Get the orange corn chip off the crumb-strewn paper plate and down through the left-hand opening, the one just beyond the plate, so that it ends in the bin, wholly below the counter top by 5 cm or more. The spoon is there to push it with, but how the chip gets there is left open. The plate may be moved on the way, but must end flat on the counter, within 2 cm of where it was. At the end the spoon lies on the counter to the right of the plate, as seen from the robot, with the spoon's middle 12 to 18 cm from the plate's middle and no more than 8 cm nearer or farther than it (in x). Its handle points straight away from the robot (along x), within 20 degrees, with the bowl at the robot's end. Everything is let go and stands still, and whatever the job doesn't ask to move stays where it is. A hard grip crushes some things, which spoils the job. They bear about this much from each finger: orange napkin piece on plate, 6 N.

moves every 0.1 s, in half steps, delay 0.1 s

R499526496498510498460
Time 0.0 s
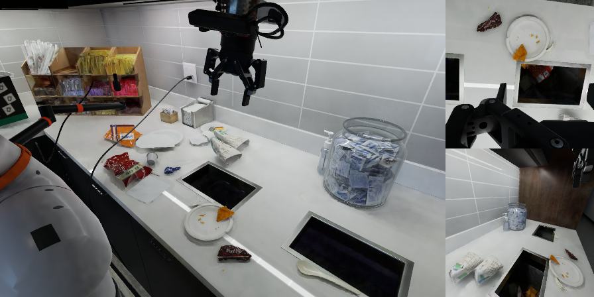C529 R502545383485599496421490560088e433476296

R497554495493522497460
R495608489488544494460
R494652483482560492460
R495682477479572488460
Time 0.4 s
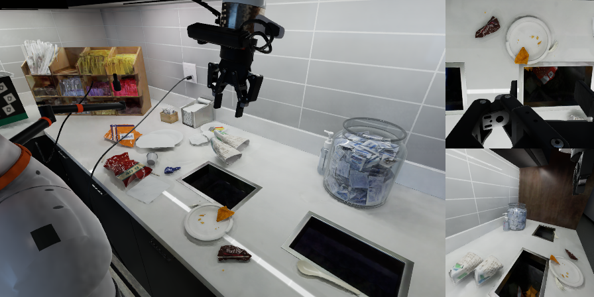C529 R501556383484599494432493573056e433476298

R496696472477576487460
R497698468475580487463
R497696468475580487473
R497694470475580487483
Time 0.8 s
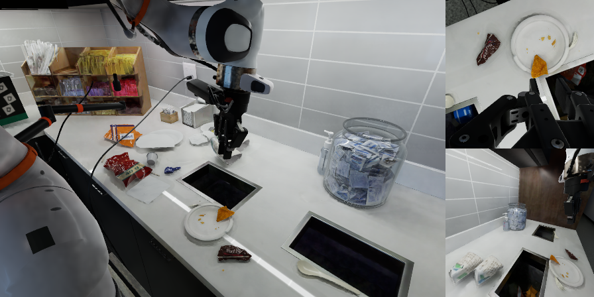C529 R499586380485598488465506593017e437476304

R498694472474580485493
R501684475477578487500
R501676477477574489500
R502638483482558492500
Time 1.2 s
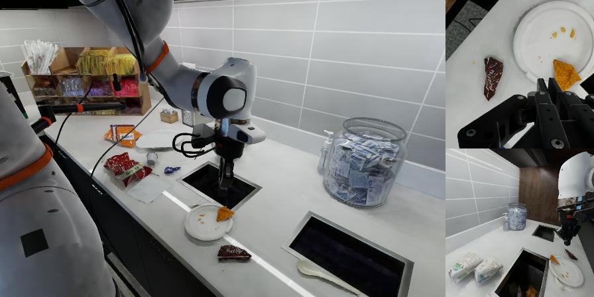C529 R497611376485597483499517598009e445476313

R506604488486544493500
R507558496492526494500
R510526500497516495500
R511504502499508496500
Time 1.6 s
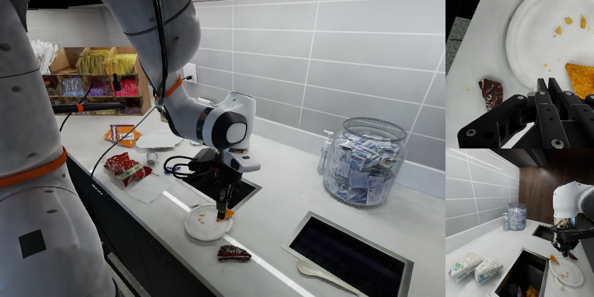C529 R496628374483596479521524595009e455479322

R511494502499504496500
R511494502
R511494502
R511494502
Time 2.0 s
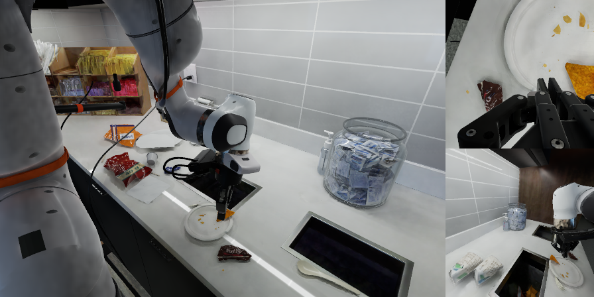C529 R497628374483596479522524595009e456480323

R506496501
R504496499
hold
hold
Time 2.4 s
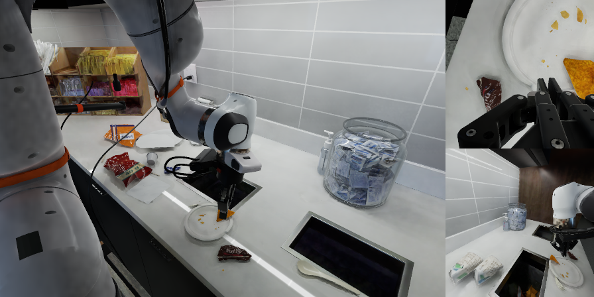C529 R498628375484597479523524594009e456480323

hold
R496510501
R494524501
R493536504
R489550505
R489556505
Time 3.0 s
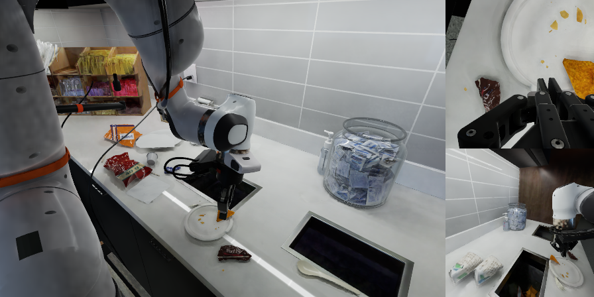C529 R498630375485597479523524594009e457480324

R486558503
R488544503
R492530502
R494518501
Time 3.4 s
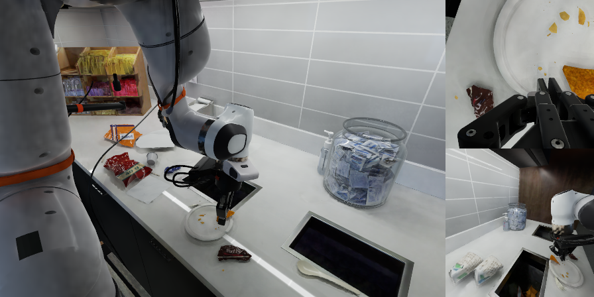C529 R497635375484596479523524594009e460482327

R497512503
R497510503
R497510503
R496510501
R496508501
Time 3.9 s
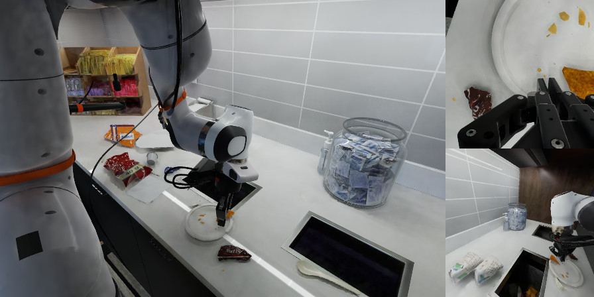C529 R497636375484597479523524594009e461482328

R496506501
hold
hold
hold
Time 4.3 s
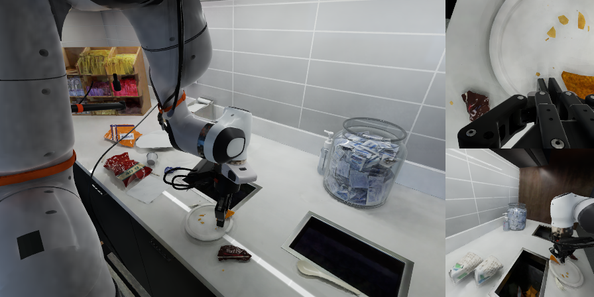C529 R496637376484596479523524594009e461483328

R503498497
hold
hold
hold
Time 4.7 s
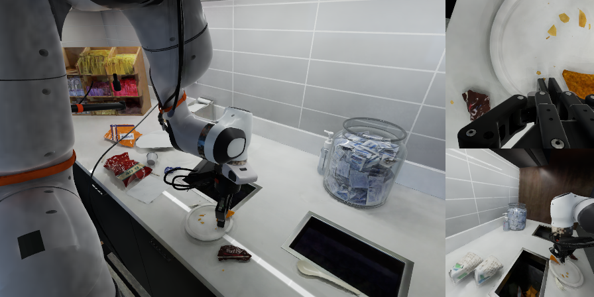C529 R496637375484596479523524594009e461483329

hold
R514492554518494488500
R529486608534488476500
R535468648546484467500
R533456665551484464500
R523458630543488472500
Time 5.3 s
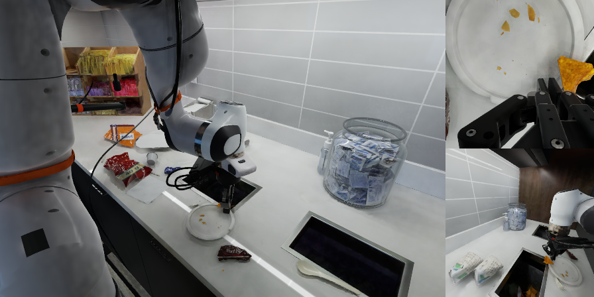C529 R502634395500600500518500598009e460483329

R516466591531494481500
R511468547507504496500
R507464521490514508500
R505460513481518515500
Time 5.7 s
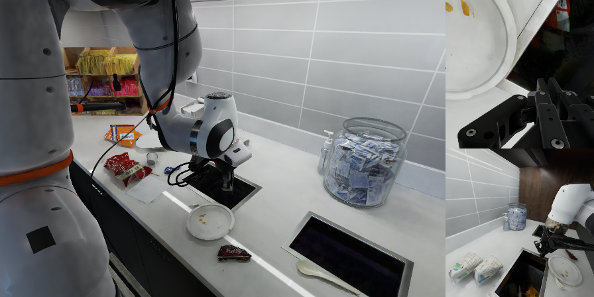C529 R504629405507599510516489598009e459483330

R501456512477520517500
R494464512485514514500
R490478508490510510500
R487488505495506507500
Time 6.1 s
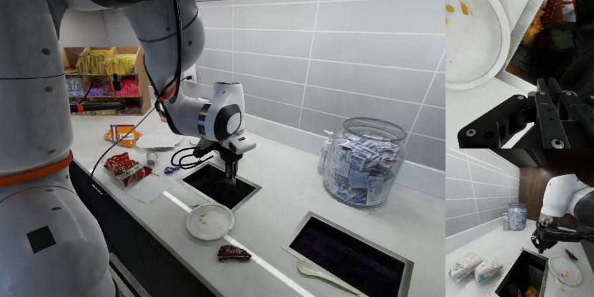C529 R506624407503600501523498597009e459483330

R486494501495504507500
R488494501497504507500
R488494501497504507500
R492494502
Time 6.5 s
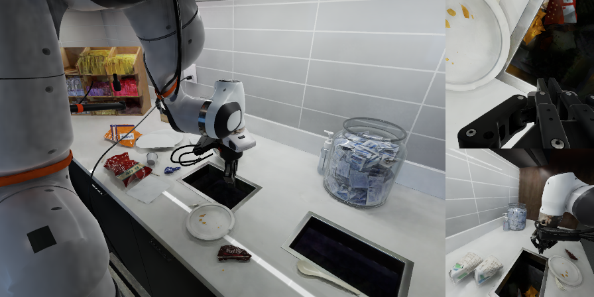C529 R505624407501600500524499597009e459483330

R496496501
hold
hold
R502500498
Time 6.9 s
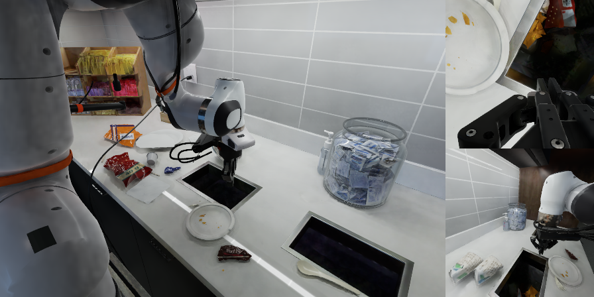C529 R504624407500600500525500597009e459483330

R503500497
hold
hold
hold
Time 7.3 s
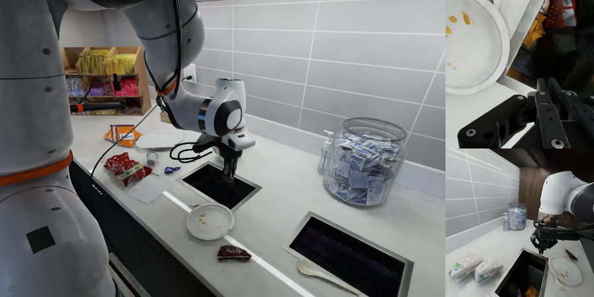C529 R505624407500600500526500597009e459483330

hold
hold
R516498478500500500529
R533498458500504500529
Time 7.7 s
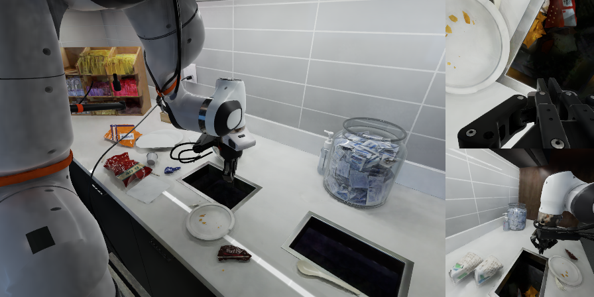C529 R505624407500600500525500597012e459483330

R567496415500508500527
R592496379500512498517
R607494355500514498508
R609494348502514498500
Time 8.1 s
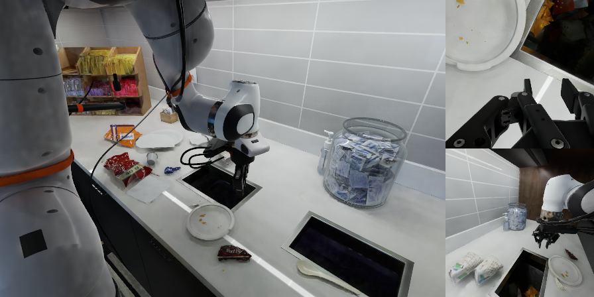C529 R518624393499600499530501595039e460482326

R606492351502514498500
R603494356502514498500
R604494360502514498500
R604496362502514498500
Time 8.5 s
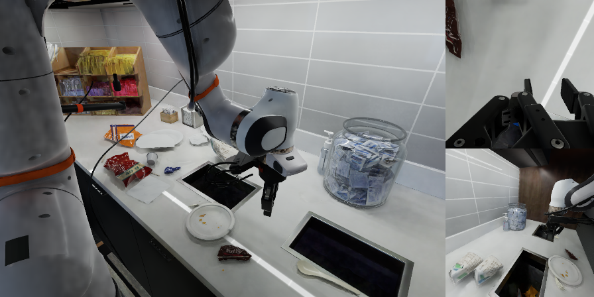C529 R536622370499600499538501593039e462481320

R606496361502512500500
R611496364502512500500
R612498370502512500500
R611502376500512500500
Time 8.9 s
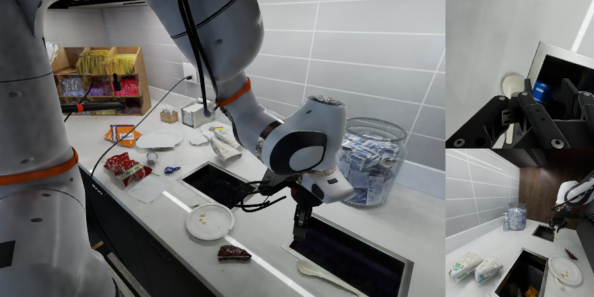C529 R551620348500600500544500590039e466481316

R591508406498510500500
R573512432498508500500
R546514467
R528514488
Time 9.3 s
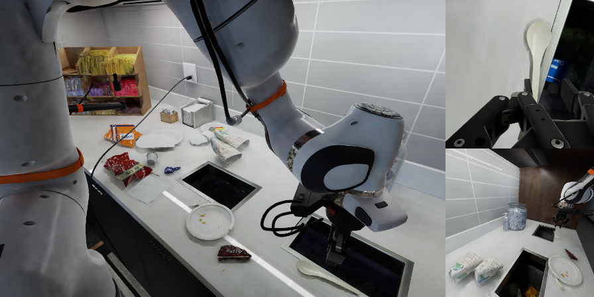C529 R562620335501600501548499587039e470482314

R516514498
R512512499
R510510500
R510510498
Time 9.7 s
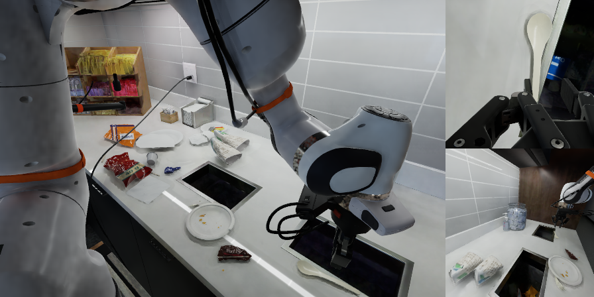C529 R563620335500600500549499587039e471483314

R508510498
R506508499
R504504501
hold
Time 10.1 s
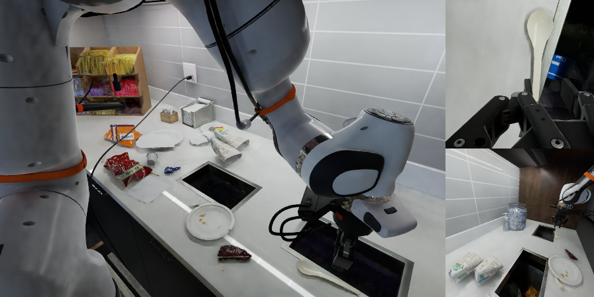C529 R564622334500600500549500587039e473484315

hold
hold
hold
hold
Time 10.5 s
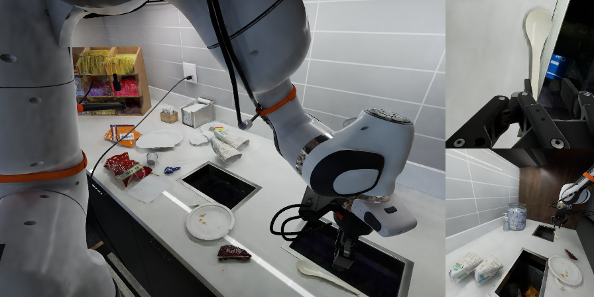C529 R564622335500600500548500587039e473484315

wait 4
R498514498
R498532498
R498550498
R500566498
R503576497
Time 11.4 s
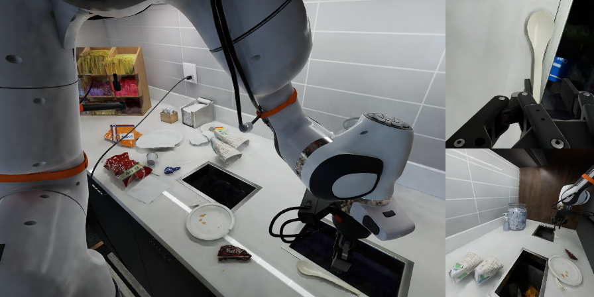C529 R564625334499600500549501587039e476486316

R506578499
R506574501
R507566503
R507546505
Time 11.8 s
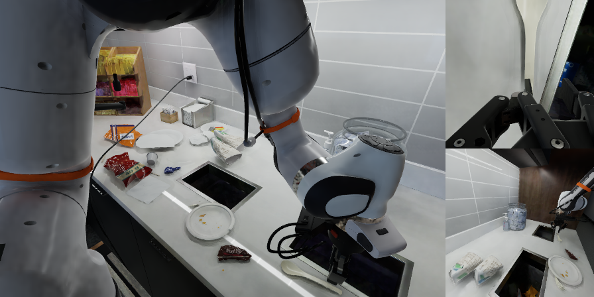C529 R563636333498600499549502587039e481489318

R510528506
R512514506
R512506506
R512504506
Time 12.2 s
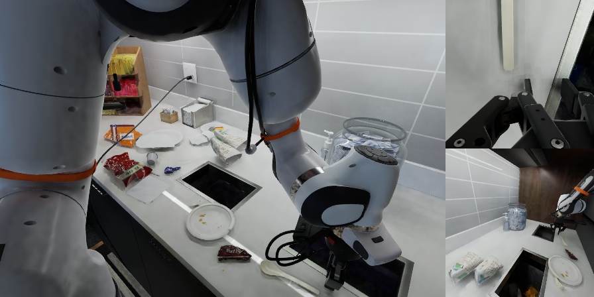C529 R563638333498600499549502587039e483491319

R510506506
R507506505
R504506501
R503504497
